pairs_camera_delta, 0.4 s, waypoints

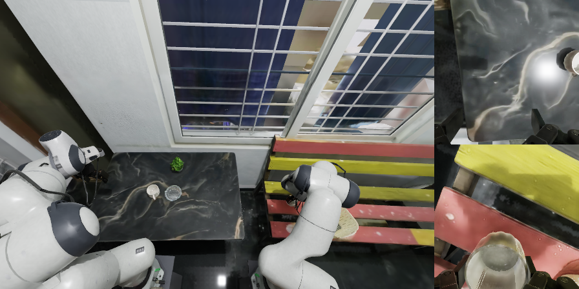R 548 410 1279, -3 64 77, 92 -28 27, 71. L -614 191 903, -2 64 77, 100 4 0, 87. Camera 1081, 3 -64 -77

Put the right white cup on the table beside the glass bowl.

R: position x=-138 y=-66 z=-104 rotation rx=-0.2 ry=-2.9 rz=-3.6 grip=-40 | L: position x=+0 y=+0 z=+0 rotation rx=-0.1 ry=+0.0 rz=+0.1 grip=+1
